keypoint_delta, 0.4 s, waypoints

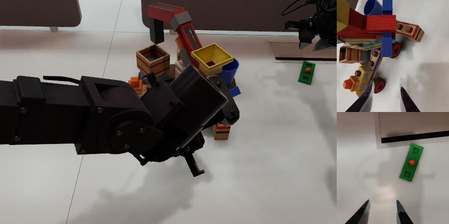R 351 400 590, 1 90 44, 99 4 -11, 31. L 30 384 337, 22 65 72, 44 60 -67, 33. Camera 533, 2 74 68, 100 -2 0

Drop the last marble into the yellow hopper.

R531540533521505497526502475 L500500500498498503502503497
